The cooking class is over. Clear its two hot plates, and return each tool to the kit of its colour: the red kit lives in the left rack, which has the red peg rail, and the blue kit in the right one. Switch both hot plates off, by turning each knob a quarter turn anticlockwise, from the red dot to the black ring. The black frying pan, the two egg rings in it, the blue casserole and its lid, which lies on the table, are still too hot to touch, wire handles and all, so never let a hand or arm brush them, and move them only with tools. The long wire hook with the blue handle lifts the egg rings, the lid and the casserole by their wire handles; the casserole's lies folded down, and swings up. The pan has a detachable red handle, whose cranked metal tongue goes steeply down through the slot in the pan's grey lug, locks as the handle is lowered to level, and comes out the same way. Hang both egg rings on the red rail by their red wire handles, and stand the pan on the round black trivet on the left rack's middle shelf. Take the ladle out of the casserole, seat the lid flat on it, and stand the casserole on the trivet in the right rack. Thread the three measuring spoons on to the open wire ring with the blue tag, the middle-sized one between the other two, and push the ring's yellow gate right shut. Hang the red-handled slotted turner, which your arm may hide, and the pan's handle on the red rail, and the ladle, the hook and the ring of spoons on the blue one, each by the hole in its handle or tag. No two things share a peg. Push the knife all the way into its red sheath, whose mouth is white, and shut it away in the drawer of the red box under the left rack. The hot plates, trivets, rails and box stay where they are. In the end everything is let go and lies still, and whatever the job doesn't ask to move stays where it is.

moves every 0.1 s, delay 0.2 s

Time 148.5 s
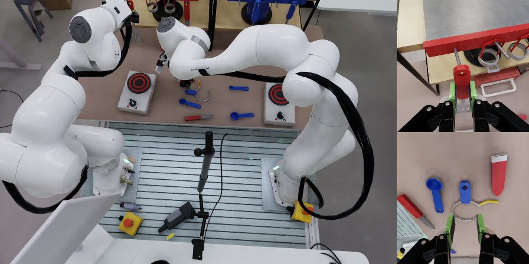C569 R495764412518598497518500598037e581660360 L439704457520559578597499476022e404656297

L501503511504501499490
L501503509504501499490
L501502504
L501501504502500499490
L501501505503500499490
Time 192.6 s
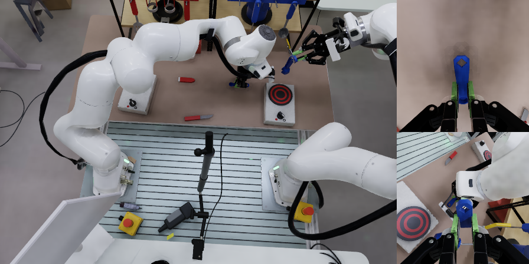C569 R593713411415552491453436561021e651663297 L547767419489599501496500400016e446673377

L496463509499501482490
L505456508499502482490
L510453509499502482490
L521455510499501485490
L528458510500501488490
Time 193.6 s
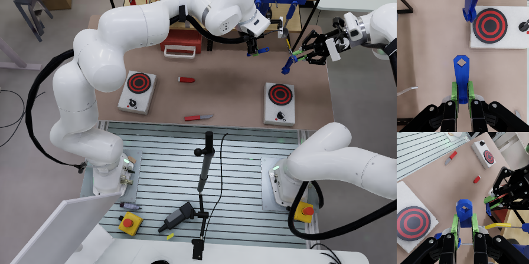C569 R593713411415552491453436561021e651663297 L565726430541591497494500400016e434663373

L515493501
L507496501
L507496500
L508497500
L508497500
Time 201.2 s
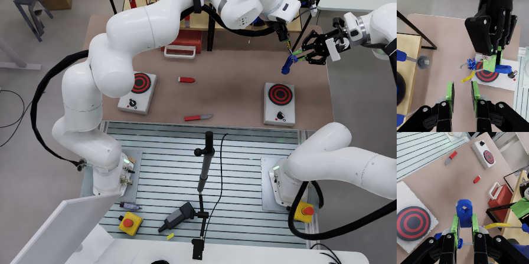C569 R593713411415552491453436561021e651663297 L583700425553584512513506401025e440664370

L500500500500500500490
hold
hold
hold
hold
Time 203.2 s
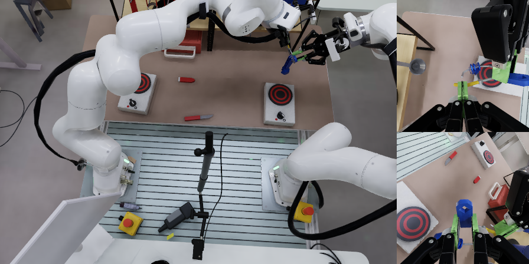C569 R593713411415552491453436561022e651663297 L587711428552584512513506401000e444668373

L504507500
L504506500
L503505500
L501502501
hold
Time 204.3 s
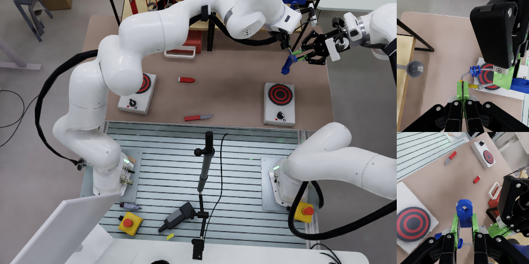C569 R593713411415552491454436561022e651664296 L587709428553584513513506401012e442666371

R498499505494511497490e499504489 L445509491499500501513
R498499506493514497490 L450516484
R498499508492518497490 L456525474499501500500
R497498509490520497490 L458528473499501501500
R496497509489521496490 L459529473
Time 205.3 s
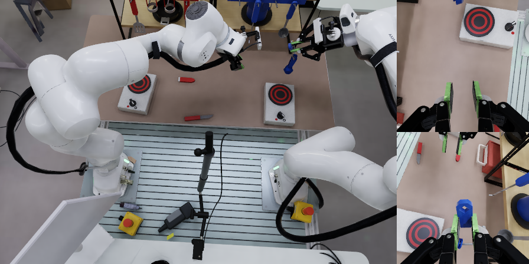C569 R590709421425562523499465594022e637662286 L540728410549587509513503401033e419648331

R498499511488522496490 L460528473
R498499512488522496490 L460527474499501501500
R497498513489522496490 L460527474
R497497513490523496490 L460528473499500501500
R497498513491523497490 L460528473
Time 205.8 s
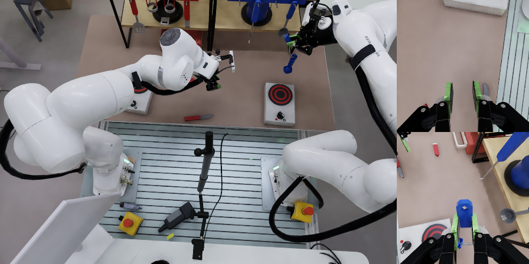C569 R588707427441572536536484592022e625659283 L519743397547588507512502401033e410650312

R497498513492523498490 L460527473499501501500
R496498514494523500490 L461527474
R495497515497523502490 L461527474499500501500
R493497516502522504490 L460528473
R492498516505521506490 L460527473499500501500
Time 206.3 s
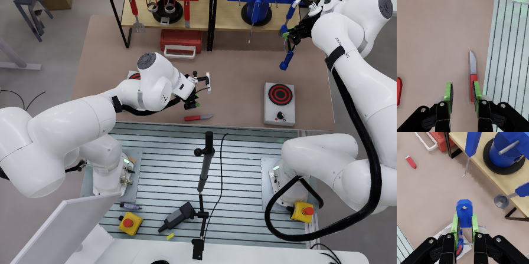C569 R585704434459577549571494570022e614657283 L498758384544589505512500401033e398655300

R492498515509520507490 L477515484
R492498515511520508490 L494503496
R491498515513518508490 L504497502
R491499514514516508490 Le507502495
R493499513513514507490 Le506504492
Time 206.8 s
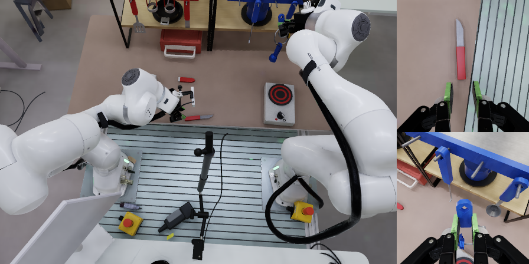C569 R580701442471561574592496539022e607658280 L488765378544590505512499401033e390660292

R492501511512511506490
R494501510508508505490
R497501508506506504490
R499500505503504502490
R499501502502503501490
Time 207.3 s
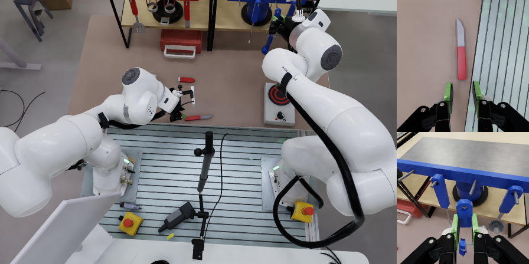C569 R577700447481543588598500521022e606657283 L487765378544590505512499401033e391660291

R500503501
R503503502 Le504503495
R502503502 Le504503495
R502502502
R501501502
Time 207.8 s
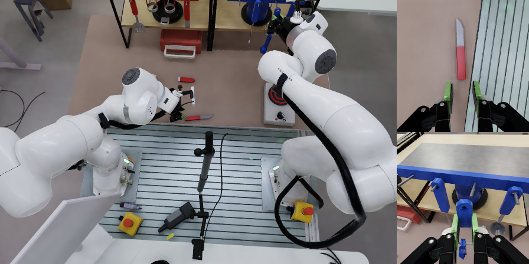C569 R577700447483541590598500519022e606656284 L487765378544590504512499401033e392660291

hold
hold
hold
hold
hold
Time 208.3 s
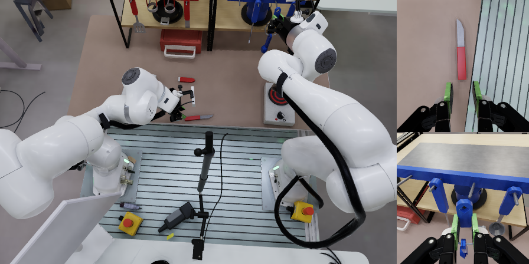C569 R577700448483541590598500519022e606656285 L487765378544590505511499401033e392661290

hold
hold
hold
R501502504499500499490
R502504509498500499490
R501504512
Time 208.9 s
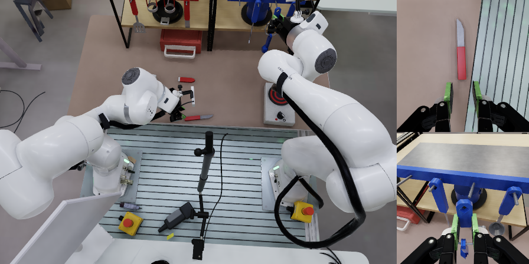C569 R577700448483541590598500518021e606655286 L487765378544590505512499401033e392661290

R500502512
R499502510
R499502509
R499502511502500500490
R499502511504500501490
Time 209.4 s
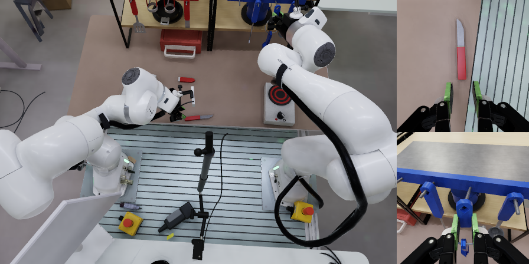C569 R578702454484543589598500518021e607652293 L487765378544590505512499401033e392661290

R498503509504500501490
R499503507504499501490
R500500506503499501490
R499502507503499501490
R499502507503500501490
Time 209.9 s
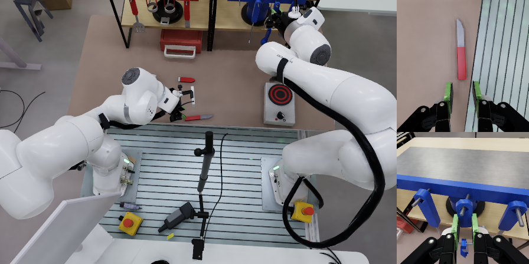C569 R578703458483537592598500518021e613649303 L487765378544590505512499401033e392661290

R499502506503500501490
R499501502
hold
hold
hold
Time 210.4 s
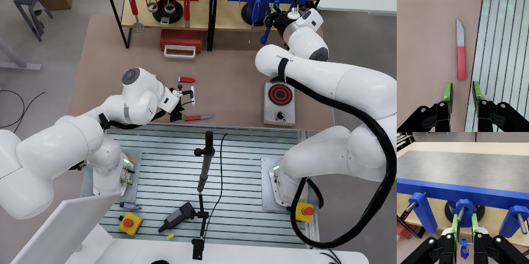C569 R578704461484533593598499518021e618648310 L487765378544590505512499401033e392661290

hold
hold
hold
hold
hold
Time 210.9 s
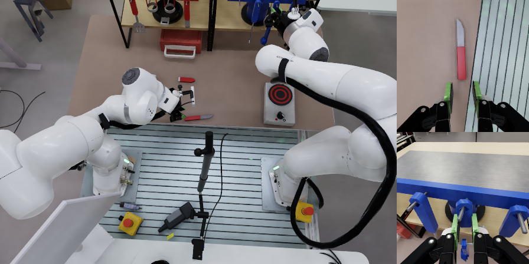C569 R578704460483533593598500518021e618648309 L487765378544590505512499401033e392661290

hold
hold
R499500500500500500515
R499500500500500500515
R500500500500500500515
R500500500500500500507
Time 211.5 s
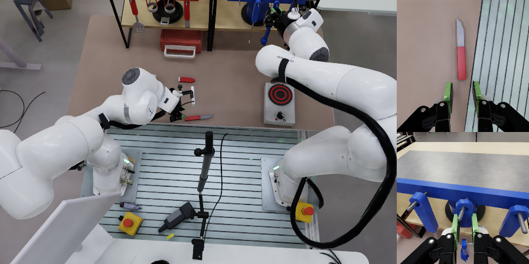C569 R578704460483533593598500518029e618648309 L487765378544590505512499401033e392661290

hold
hold
hold
hold
hold
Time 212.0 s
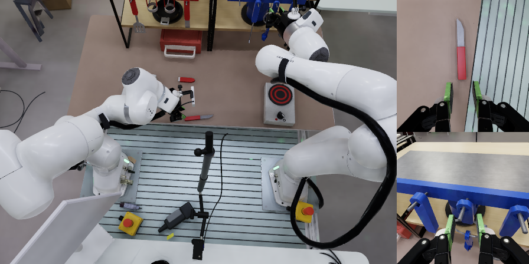C569 R578704460483533593598500518036e618648309 L487765378544590505512499401033e392661290

hold
hold
R502498485 L505512501
R503495471 L508524501
R503495474 L508522502
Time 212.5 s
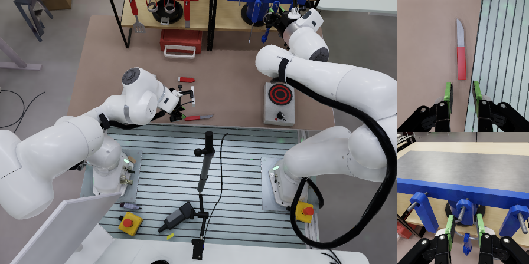C569 R578704460483533593598500518036e618648308 L487766378543590505512499401033e393660291

R502498479 L507513502
R501502484 L506507500
R500501479 L504511499
R501499481 L504510501
R502501487 L504507501
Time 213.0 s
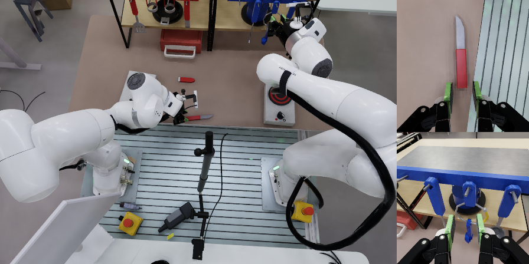C569 R578702447483533593598500518036e617653293 L490775378543590504512499401033e399654301

R501500491 L503506500
R500500492 L503504500
R501500496 L503505500
L503507500e509498507
L503508500e510497509
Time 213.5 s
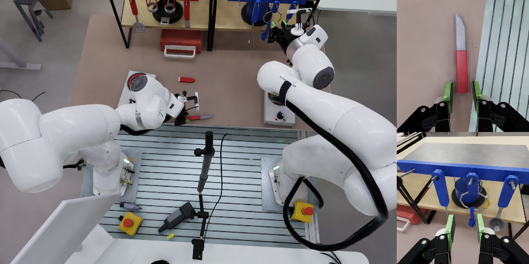C569 R578702442483533593598500518036e616656285 L491777378543590504512499401033e402652306

L503507501
L503505501
L502503501
hold
hold
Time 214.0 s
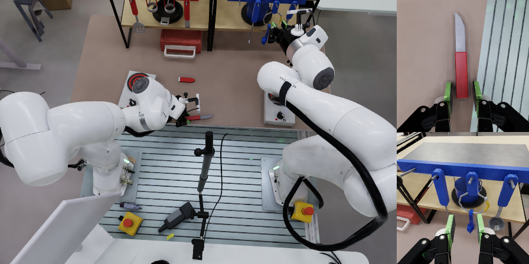C569 R578702442483533593598500518036e616656285 L492780378543590504512499401033e406651309

hold
hold
hold
hold
hold
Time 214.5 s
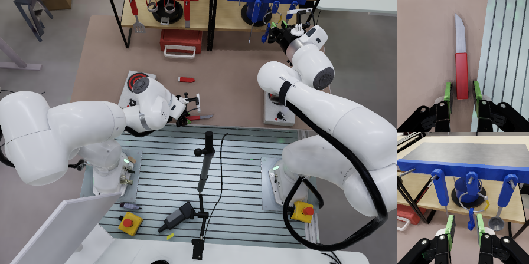C569 R578702442483533593598500518036e616656285 L492780378544590505512499401033e406651309

hold
hold
hold
hold
hold
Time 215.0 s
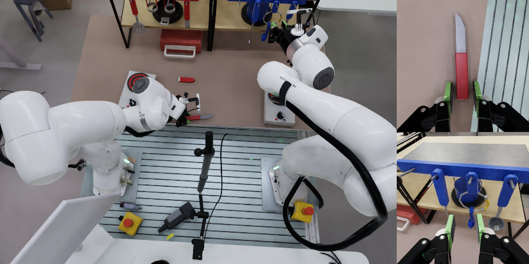C569 R578702442483533593598500518036e616656285 L492780378544590505512499401033e406650309

hold
hold
hold
hold
hold
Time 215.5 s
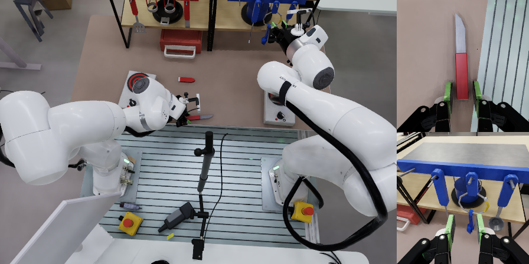C569 R578702442483533593598500518036e616656285 L492780378544590505512499401033e406650309

hold
hold
hold
hold
hold
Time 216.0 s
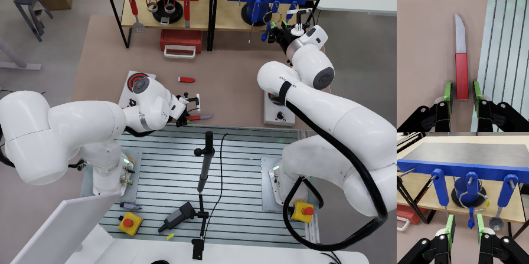C569 R578702442483533593598500518036e616656285 L492780378544590505512499401033e406650309

hold
hold
hold
hold
hold
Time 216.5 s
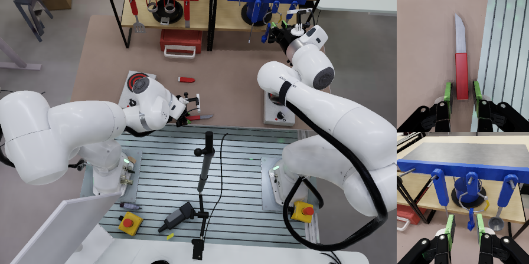C569 R578702442483533593598500518036e616656285 L492780378544590505512499401033e406650309

hold
hold
hold
hold
hold
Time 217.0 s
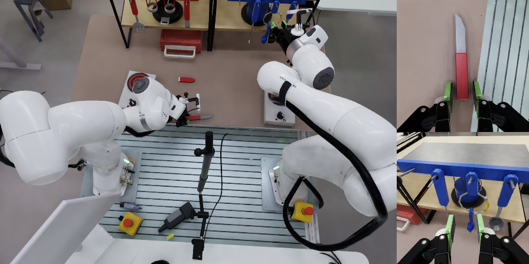C569 R578702442483533593598500518036e616656285 L492780378544590505512499401033e406650309

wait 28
L500500500500500500467
L500500500500500500467
L500500500500500500469
L500500500500500500479
L500500500500500500483
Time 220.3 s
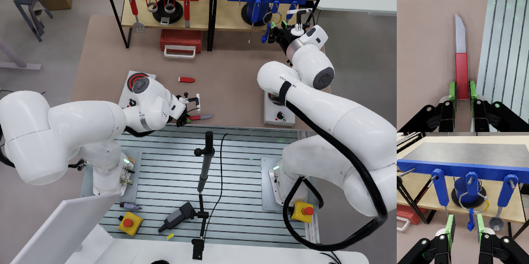C569 R578702442483533593598500518036e616656285 L492780378544590505512499401018e406650309

L500500500500500500483
L500500500500500500483
hold
hold
hold
hold
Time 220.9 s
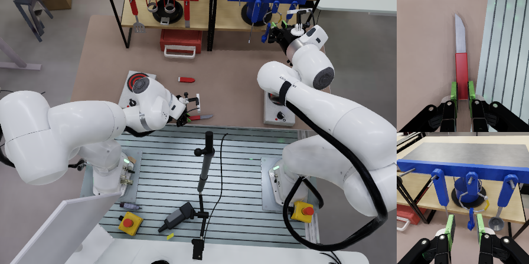C569 R578702442483533593598500518036e616656285 L492780378544590505512499401018e405651308

R486511497494491495500 L499478500
R473522494488482490500 L499455500
R468524493485478488500 L486449509500502500490
R473522494486479488500 L473464519
R471525494485480488500 L464484533499503501490
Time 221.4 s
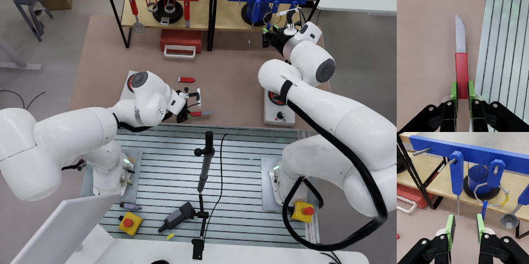C569 R568710440469549582592493539036e615656286 L492765379544589505510501401018e400655299

R471525495485480488500 L463491536499505501490
R470525495486480488500 L461495536499505500490
R470525494486480488500 L462495536499505500490
R466528494487479489500 L463494536500505500490
R464529494488479490500 L462494536500504500490
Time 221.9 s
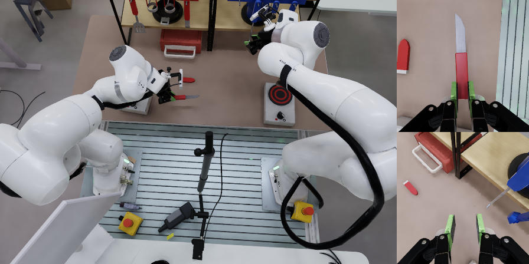C569 R551724436456575550568491573036e612651297 L473760399544590501503500400018e400656298

R462531494490481492500 L462494536499504500490
R463531493491482493500 L462494535499505500490
R461530492494484496500 L462494536499505500490
R462531494496485498500 L462495536499505500490
R461531493498488501500 L479496520499503501490
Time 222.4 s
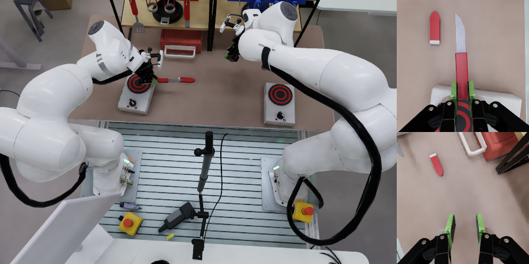C569 R530741433455587519537499593036e606646320 L453758419544590498495500400018e405650311

R461531494499490503500 L495498505
R461531494501490504500 L504498495
R461531494501490504500 L501499498
R460531495501491505500
R460530495501491505500
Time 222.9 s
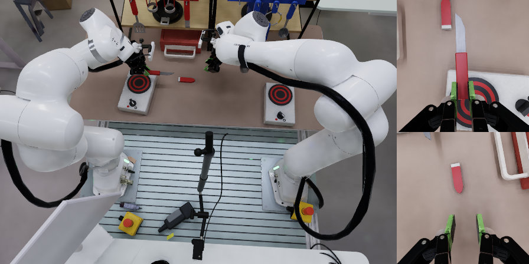C569 R508758429448585508516500599036e598648337 L448757424543590496493499400018e406648318

R477517498501495503500
R494503501
R504494501
R504497498
R503500499
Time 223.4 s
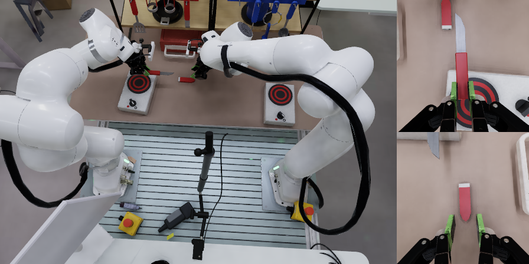C569 R498766428444583505508499600036e591651347 L448757424543590496493499400018e406648318

R501499501
hold
hold
hold
R495511500
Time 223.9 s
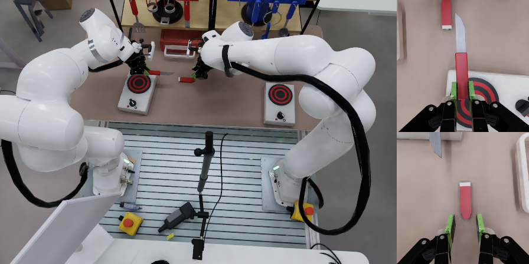C569 R498766428444583505508500600036e591651347 L448757424543590496493499400018e406648318

R490520500
R489521501
R490515502
R492509502
R492511501
R493512501
